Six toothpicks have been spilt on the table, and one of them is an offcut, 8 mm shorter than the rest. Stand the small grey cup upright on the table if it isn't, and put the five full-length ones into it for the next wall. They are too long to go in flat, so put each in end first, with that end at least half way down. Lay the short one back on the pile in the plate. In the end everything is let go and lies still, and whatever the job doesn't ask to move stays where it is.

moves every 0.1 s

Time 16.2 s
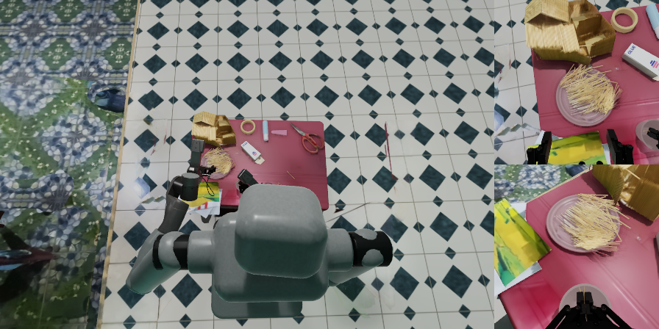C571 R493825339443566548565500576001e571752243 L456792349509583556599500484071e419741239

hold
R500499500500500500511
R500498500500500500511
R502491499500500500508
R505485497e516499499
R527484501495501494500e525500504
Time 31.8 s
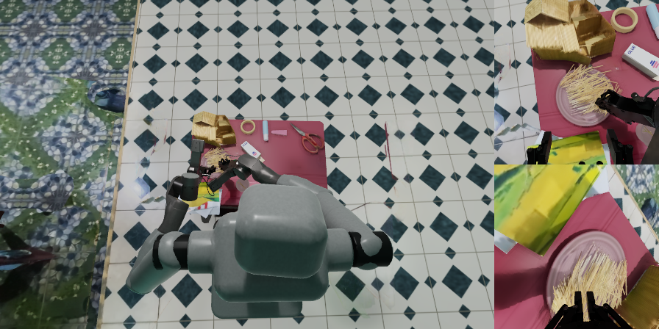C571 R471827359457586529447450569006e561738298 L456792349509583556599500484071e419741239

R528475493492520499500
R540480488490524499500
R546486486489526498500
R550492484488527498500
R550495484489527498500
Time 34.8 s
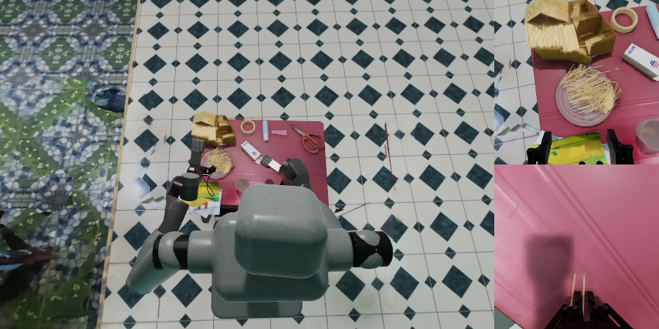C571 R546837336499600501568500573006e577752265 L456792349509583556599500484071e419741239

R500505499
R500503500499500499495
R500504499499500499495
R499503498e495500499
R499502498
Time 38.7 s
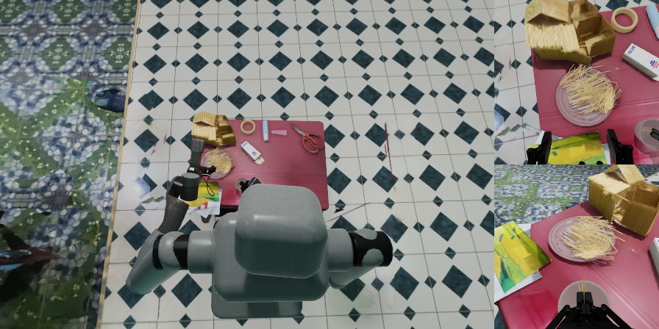C571 R494825339432545558565501576002e574752241 L456792349509583556599500484071e419741239

R500500500500500499511
R502493498500500500508
R503485497e515498495
R517483495494501493500e523496489
R529483494488501486500
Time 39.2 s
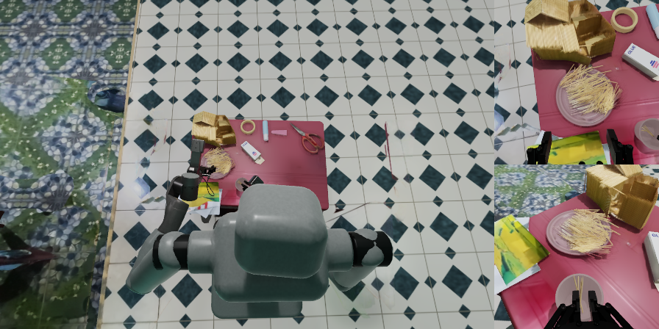C571 R499821337436555554566501576011e579751240 L456792349509583556599500484071e419741239

R536483498485502483500
R542491501483503481500
R543496505482504480500
R542498508483504480500
R540502509483503480500
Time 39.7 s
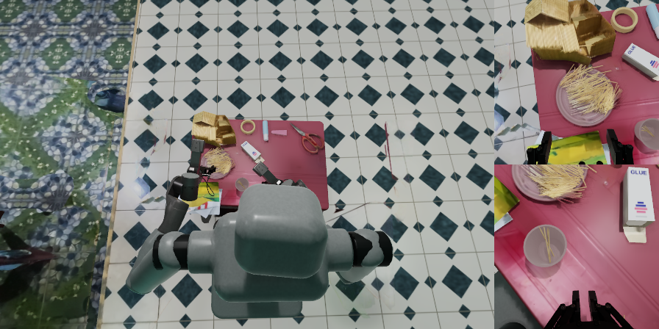C571 R520822334465588531571503571011e583751245 L456792349509583556599500484071e419741239

R539506508483502479500
R538510510483502480500
R536512510484502480500
R529518502483505483500e446503519
R529523499482506484500e455500525
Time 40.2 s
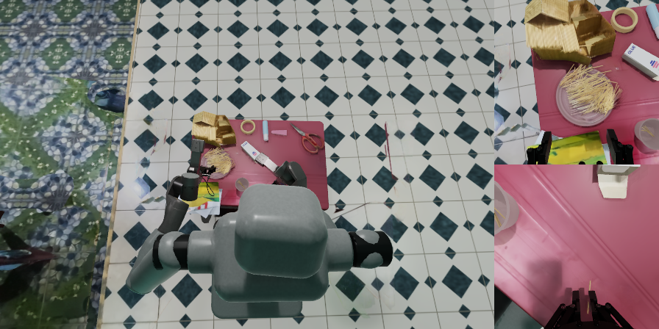C571 R537828337495600508572498569011e575753259 L456792349509583556599500484071e419741239

R518521499487505490500e470499519
R505514502495502497500
R501506502
hold
hold
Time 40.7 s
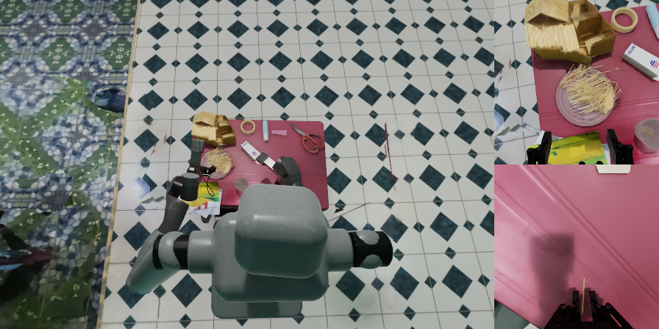C571 R540833336501600500574500567011e567752264 L456792349509583556599500484071e419741239

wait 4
R500504501501501501500
R500508501
R500510496
R500510496
R500508497
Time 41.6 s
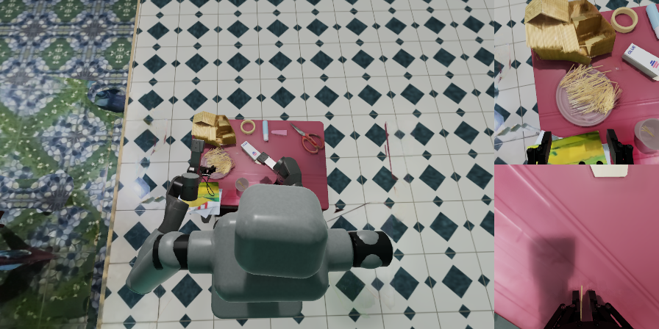C571 R540836338500600501575499567011e565752263 L456792349509583556599500484071e419741239

R500507497
R500505497499501500495
R500505497499501500495
R500504497499500500495
R500502497
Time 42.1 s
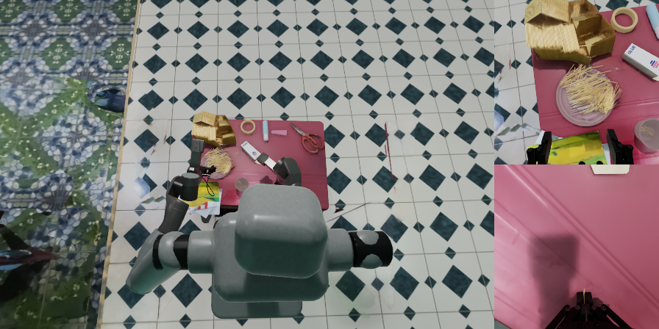C571 R541837338500600501575499566001e564752263 L456792349509583556599500484071e419741239

R499502497
R499502497
R500502498
R500502498
R500502497
R500502497
R500502497
R500495497
R499488497500500501500
R492477501505497505500
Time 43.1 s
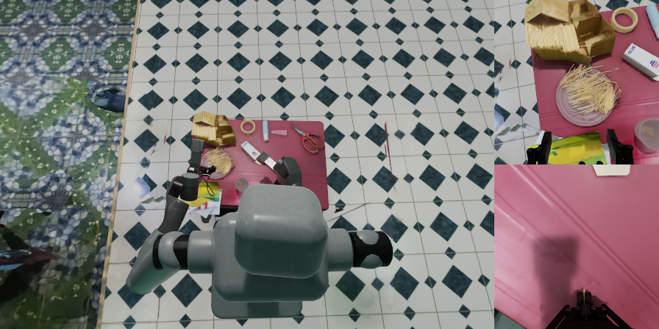C571 R539834337498600502575501566001e565752262 L456792349509583556599500484071e419741239

R485470501509495510500
R473469499512493514500
R466471497513493516500
R460475497512493516500e503499472
R458478497512493516500e505498477
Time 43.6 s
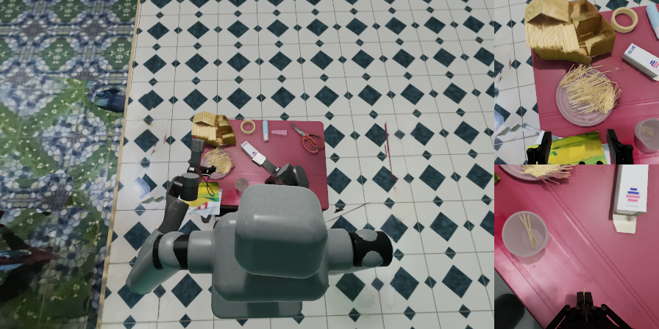C571 R523819339471593521566503575001e567753249 L456792349509583556599500484071e419741239

R457482498513492516500
R455485496513492516500
R455489496512493516500e505498487
R456492497511493516500e511499494
R465501496509493511500
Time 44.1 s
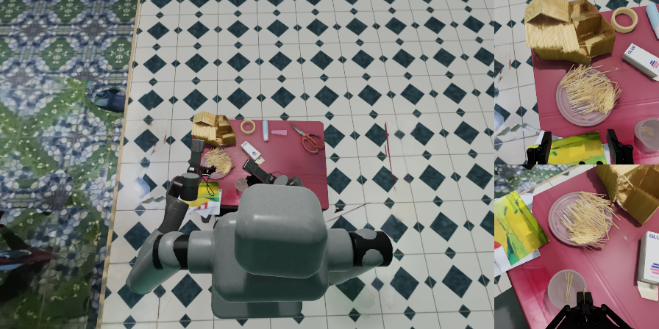C571 R500812340443574536554501584001e569752242 L456792349509583556599500484071e419741239

R470504496507495509500
R478508496504497506500e508501506
R485511496502498504500e512502510
R495520498
R498526499
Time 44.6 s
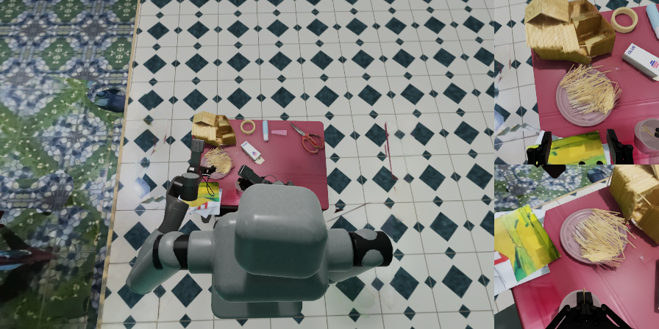C571 R492818339435566538551500586001e571752245 L456792349509583556599500484071e419741239

R500527499
R500522500e509502514
R501512500e510501511
R501505499
hold
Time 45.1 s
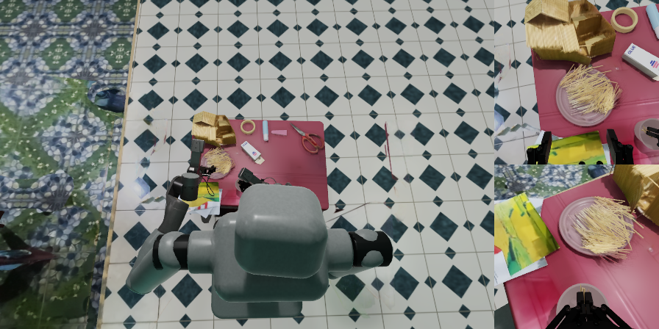C571 R492825339435566538551500586001e572753248 L456792349509583556599500484071e419741239

hold
hold
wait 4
R500500500500500500511
R500499500500500500511
R504493498500500500508
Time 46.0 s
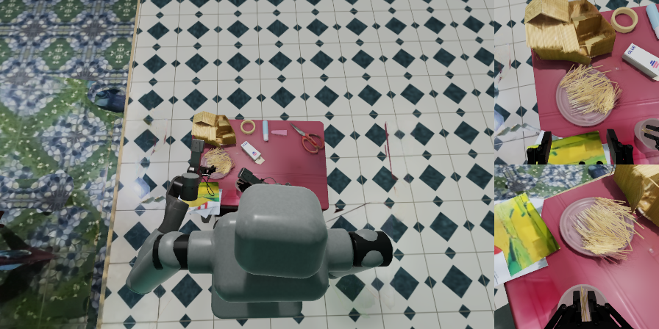C571 R492824339435566538550500586010e574752248 L456792349509583556599500484071e419741239

R508488496e517499497
R516473490500500500540e527497488
R523461485500499499540
R525452483500499500540
R527453484500500500529
